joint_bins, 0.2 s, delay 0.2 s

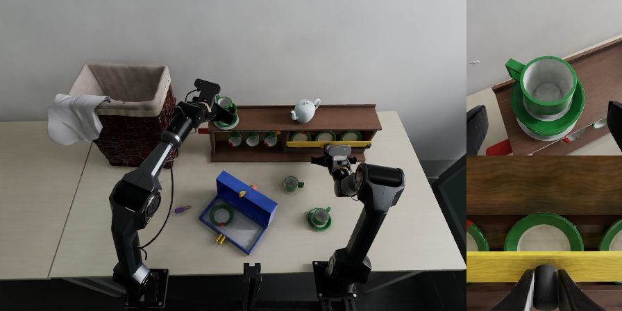R joints -13 119 -39 -11 -57 2, 457 -365 93, 95 -5 -30, -6 -100 -1, 18. L joints -27 113 -108 1 40 -2, 501 50 298, 70 -34 -63, -43 -90 1, 97. Camera -158 4 998, 55 0 -83, -3 -100 -3

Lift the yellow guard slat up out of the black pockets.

128 122 128 127 135 129 26 128 128 128 128 128 128 249
